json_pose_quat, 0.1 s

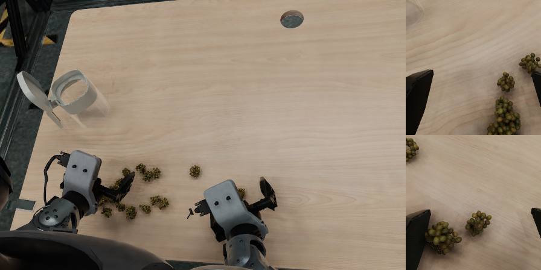R 219 -71 18, 81 22 -54, 39 -90 21, 82. L 246 179 36, 81 -15 -57, -29 -95 -16, 82. Camera 8 -195 718, 40 26 -88, 13 -96 -23
{"right": {"position": [0.219, -0.071, 0.018], "rotation": [0.003, -0.849, -0.225, -0.479], "gripper": 0.082}, "left": {"position": [0.246, 0.179, 0.036], "rotation": [0.001, -0.870, 0.165, -0.464], "gripper": 0.082}}

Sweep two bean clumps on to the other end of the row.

{"right": {"position": [0.226, -0.108, 0.016], "rotation": [-0.019, -0.860, -0.184, -0.476]}, "left": {"position": [0.256, 0.180, 0.033], "rotation": [0.031, -0.864, 0.160, -0.477]}}
